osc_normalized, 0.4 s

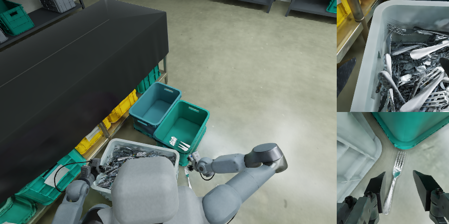R 374 -226 196, 36 18 -91, 38 -93 -3, 37. L 413 337 361, 77 -20 -61, -26 -97 -1, 101. Camera -107 -56 1471, 62 -4 -79, -10 -99 -3

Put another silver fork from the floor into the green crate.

[-0.121, 0.050, -0.347, -0.004, -0.017, -0.209, 0.24, 0.000, 0.000, 0.000, 0.000, 0.000, 0.000, -1.00]
